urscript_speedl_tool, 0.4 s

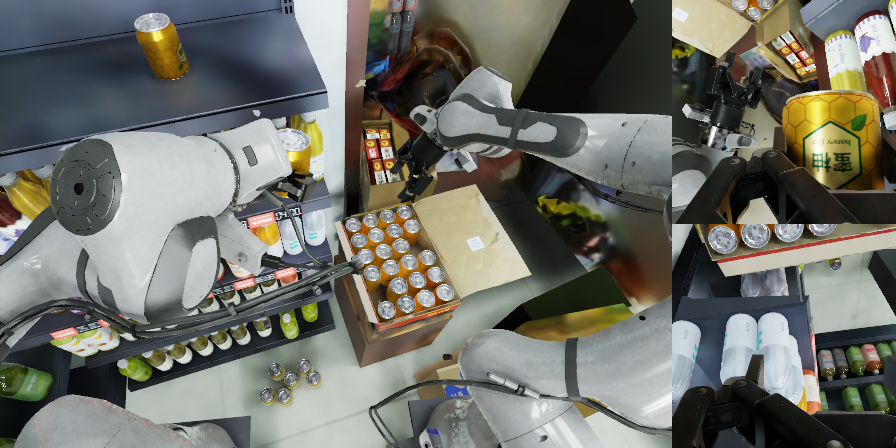R 159 735 604, -48 87 -13, 13 -7 -99, 89. L -75 439 390, 32 68 66, -88 -5 47, 65. Camera 410, 0 84 55, 100 0 0

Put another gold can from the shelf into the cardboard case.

speedl(in_tool([-0.140, 0.097, -0.213, -0.27, -0.18, -0.52]), a=5) # right
rq_move(1) # right
speedl(in_tool([0.005, -0.136, 0.106, 0.20, 0.23, 0.19]), a=5) # left
rq_move(184) # left
